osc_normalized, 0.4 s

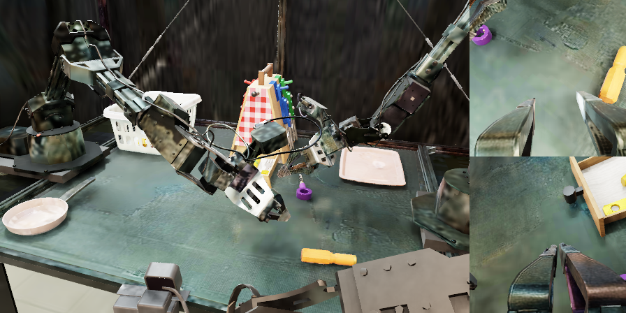R -6 -114 82, -4 84 -55, 94 -15 -29, 3. L -135 -128 71, 54 -56 -63, -73 -68 -3, 39. Camera -727 -251 432, 87 29 -40, 32 -95 0

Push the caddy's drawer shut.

[0.041, 0.164, -0.124, -0.014, -0.282, -0.242, 0.92, -0.206, -0.194, -0.017, 0.008, 0.018, -0.356, -0.26]
